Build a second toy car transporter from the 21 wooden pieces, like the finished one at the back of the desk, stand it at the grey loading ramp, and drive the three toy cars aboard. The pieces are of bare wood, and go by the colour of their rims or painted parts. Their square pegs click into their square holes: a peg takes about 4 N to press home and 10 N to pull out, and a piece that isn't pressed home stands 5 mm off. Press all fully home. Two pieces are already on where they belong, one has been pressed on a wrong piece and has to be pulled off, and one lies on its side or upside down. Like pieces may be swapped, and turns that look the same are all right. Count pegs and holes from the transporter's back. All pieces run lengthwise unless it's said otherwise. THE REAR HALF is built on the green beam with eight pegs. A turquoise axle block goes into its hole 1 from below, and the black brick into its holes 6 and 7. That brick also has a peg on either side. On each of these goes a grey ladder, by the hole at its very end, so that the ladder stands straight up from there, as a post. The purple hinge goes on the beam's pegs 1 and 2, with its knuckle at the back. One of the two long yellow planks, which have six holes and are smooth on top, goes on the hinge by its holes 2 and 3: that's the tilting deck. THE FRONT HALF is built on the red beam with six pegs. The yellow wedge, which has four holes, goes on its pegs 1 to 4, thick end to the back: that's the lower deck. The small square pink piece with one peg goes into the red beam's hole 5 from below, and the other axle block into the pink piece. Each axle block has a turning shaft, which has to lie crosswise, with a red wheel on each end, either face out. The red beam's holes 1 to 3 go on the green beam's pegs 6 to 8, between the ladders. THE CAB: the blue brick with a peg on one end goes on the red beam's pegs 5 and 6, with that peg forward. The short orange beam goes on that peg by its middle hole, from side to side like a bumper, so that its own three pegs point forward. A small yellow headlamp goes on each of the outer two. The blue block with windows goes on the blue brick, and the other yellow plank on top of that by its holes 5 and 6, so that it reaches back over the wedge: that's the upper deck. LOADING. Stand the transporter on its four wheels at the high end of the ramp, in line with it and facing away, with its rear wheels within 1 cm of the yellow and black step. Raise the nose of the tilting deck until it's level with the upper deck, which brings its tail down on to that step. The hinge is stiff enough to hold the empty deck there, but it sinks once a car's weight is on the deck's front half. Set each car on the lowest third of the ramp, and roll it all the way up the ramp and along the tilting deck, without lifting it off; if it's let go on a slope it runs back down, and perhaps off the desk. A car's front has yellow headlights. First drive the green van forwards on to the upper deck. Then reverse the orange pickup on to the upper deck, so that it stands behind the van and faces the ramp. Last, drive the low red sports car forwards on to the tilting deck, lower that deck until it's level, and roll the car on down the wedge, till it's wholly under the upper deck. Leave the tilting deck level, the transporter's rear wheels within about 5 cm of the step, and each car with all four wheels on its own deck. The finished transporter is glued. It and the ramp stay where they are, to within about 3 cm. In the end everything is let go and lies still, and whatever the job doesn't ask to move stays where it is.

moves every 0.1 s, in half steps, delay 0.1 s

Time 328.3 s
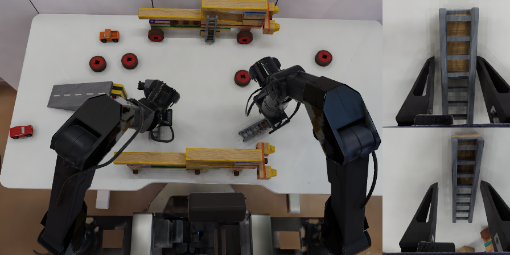C571 R552729333505600505550502414048 L470739338500593537600501498046

R487500513506494492500 L506438504
R489500512504494492500 L516434501504512494500
R491500514504494490500 L519434483500524494500
R487498515506492490500 L521428479500526492500
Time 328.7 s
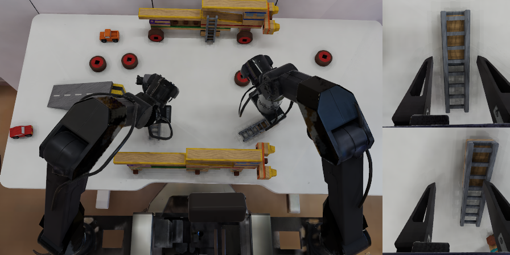C571 R551728337511599510553503416052 L471730337502593536600501493049

R487498517508492490506 L527422479502528490500
R487498519509492488506 L529426473500534492500
R489500512506492492500 L523446481500524494500
R487500513506492490500 L525448479502526492505
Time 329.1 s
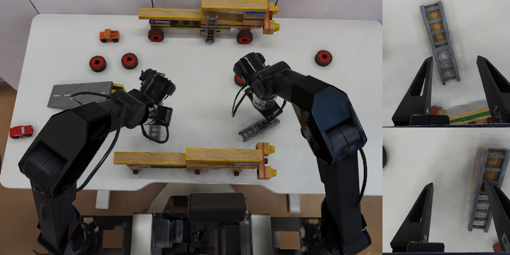C571 R549727341517597517557504418058 L474717332512593534597497474049

R489496520509492486500 L529446471502536490505
R485496525511492486506 L532440465503540488500
R485498523511492486506 L531440467505538488500
R485496523511492486507 L532448465507538488500
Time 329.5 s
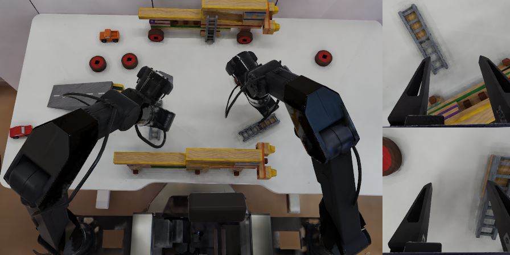C571 R548726345525594524561504421062 L479708327525592529587492452053

R483496523511490486500 L532454463507540488500
R483496525511490484505 L530460463507540488500
R483496525511492484500 L528464463507538488500
R483498525511492484505 L530470465509538488500
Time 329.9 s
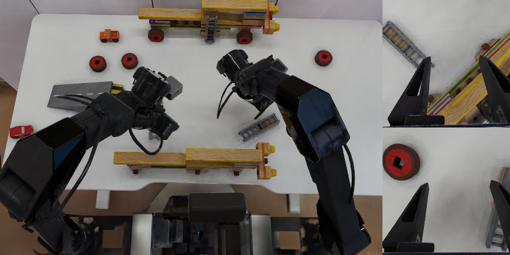C571 R546724351532589533565505424068 L485701321539589524570488430053

R483498527513492485500 L528476463509538488500
R483496527513492485505 L528482463509538488500
R483496529513492485500 L528486463511538488500
R481494531513492483500 L530490463511538486500
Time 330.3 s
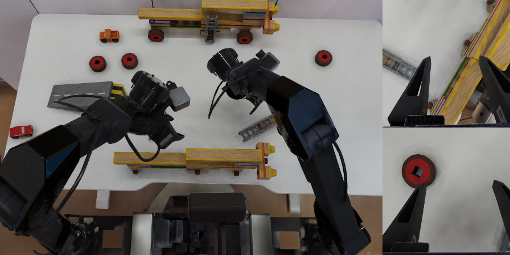C571 R545722357540581543569504427074 L490697314551585517549489413053

R481496531513492483500 L528496461511538486500
R479496533515492483500 L526502461513538487500
R480496533517492481500 L526506461513536487500
R479498533515494483500 L526512463511534486500
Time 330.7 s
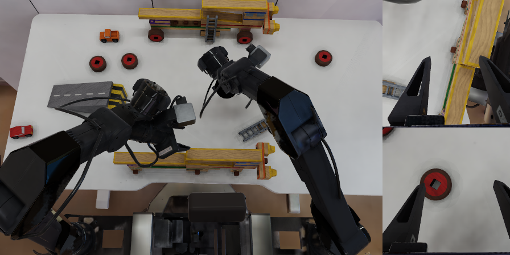C571 R542719363548570552572502431075 L495697308561578509523493403053

R481502527513494485500 L523516467511530486500
R483504521509494488500 L517516475508524490500
R487506513506496492500 L511518482504514494500
R490508510504498494500 L507518488502508496500
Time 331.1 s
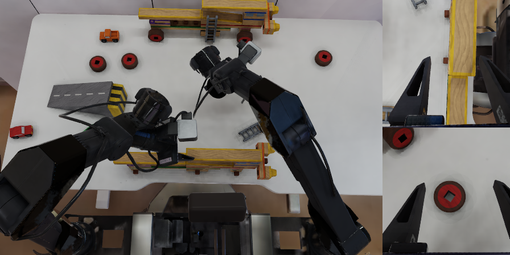C571 R540719369553561559574501433075 L498700303568573503505499400053

R490510506504498496500 L505518488500506498500
R490512504 L504516490500506498500
R492510504502498496500 L506514492502508498500
R492510504502498494500 L506514492502506498500
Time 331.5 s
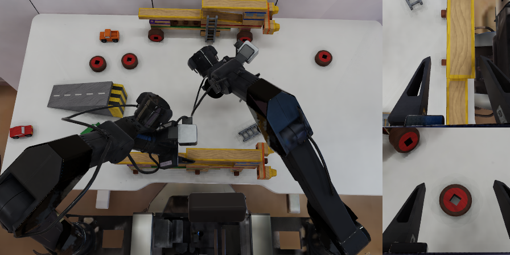C571 R540719370553558561574502433075 L499703302569572502502500400053

R492510504 L506514490500506498500
R490508502 L504508492
R492504500 L502502494
R494504498 L502498496
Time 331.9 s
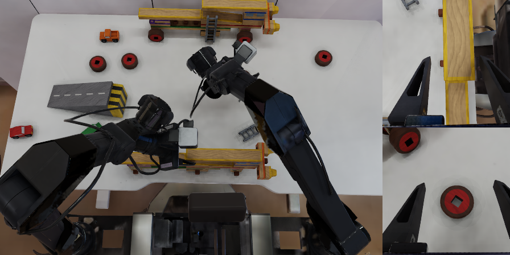C571 R539720371554557562575501433075 L500705301570572500500501400053

R494504498 L504498496
R494504498 L502498496
R496504498 L502498496
L502498498
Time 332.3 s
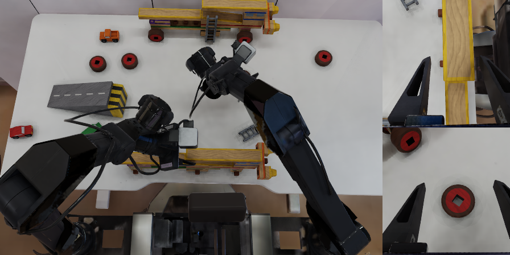C571 R539720371554557562575501434075 L500705301570571500499501400053

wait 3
R502526500500504498500 L502524498
R504548500500508498500 L502548498498498500500
R504546498 L498548496
R504542498 L496546496496498504500
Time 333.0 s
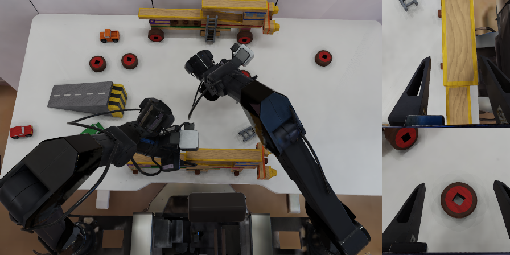C571 R539726371556556561573500432075 L500710301571571500499501400053

R502532500502504500500 L498538500
R502532500 L496540496
R502534500 L496538496
R502526500 L498528498496498502500
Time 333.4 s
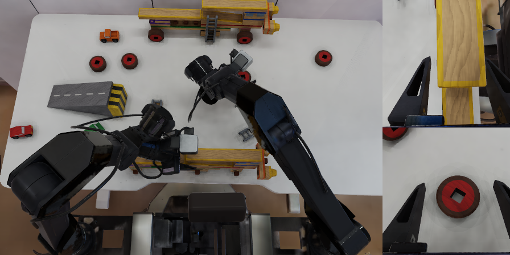C571 R539732371558556560572500431075 L500716300571571500499501400053

R502518500 L498522500
R502516500 L498520500
R502518500 L498520502
R502516498 L498518500
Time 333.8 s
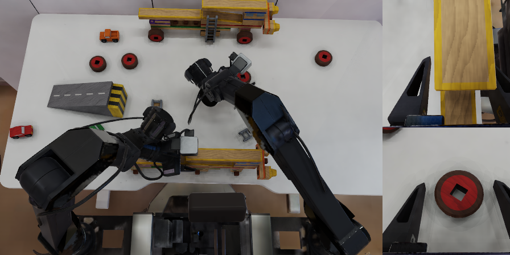C571 R539735371558555560572501431075 L500720300570571499499500400053

R502514498 L498516500
R502514500 L498516500
R500510500500502502460 L498512500500500500460
R502506500498502500460 L498506500500500500460
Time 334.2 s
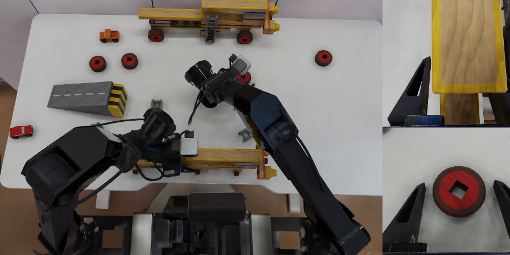C571 R539738371558556560572501430069 L500723300570571499500500400047

R502502500498502500460 L498502502500498500460
R500500500500500500460 L498502502498498500470
R500500502500500502460 L498502500500500500470
R500500500500500502460 L498502500500500502470
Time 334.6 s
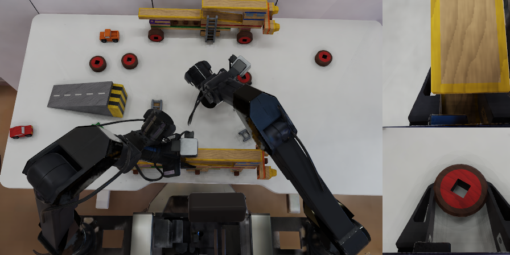C571 R540738371558556559571500430051 L500723300570571500500500400031

hold
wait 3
R506472496
R508444494500502502490
R527434481504508506490
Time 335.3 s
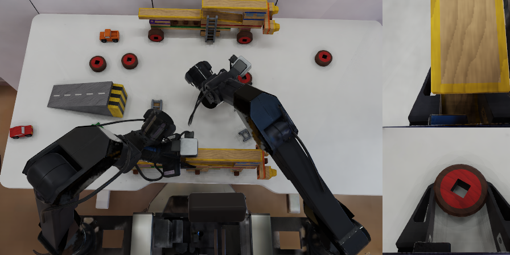C571 R540737370558556558571499430051 L500723300570571499500500400031

R543442474505512512490
R560454463501512512490
R564462461502512510490 L498480502498498500490
R562462459502514510490 L498460504
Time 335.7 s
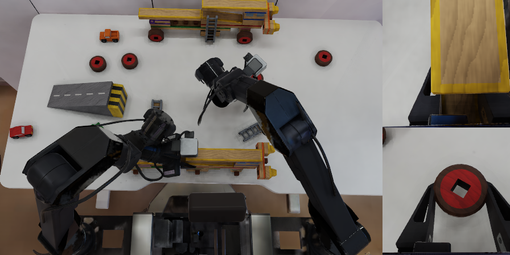C571 R548727364558560556567505426051 L500723300570571499500499400031

R560464459501514512490 L500444502500498500490
R560464461503512512490 L501442516502488500490
R562462461503514512490 L507442530504480500490
R562462459503514512490 L508444534506480498490
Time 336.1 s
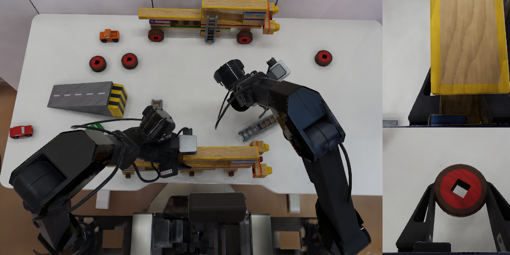C571 R559721356557564551560510420051 L497719300564577499507493400031

R562464461503514512490 L511450533506480498490
R562464459503514512490 L513456533506478500490
R560464461504514510490 L515458531506478500490
R552468466504512508490 L519456533506474498490
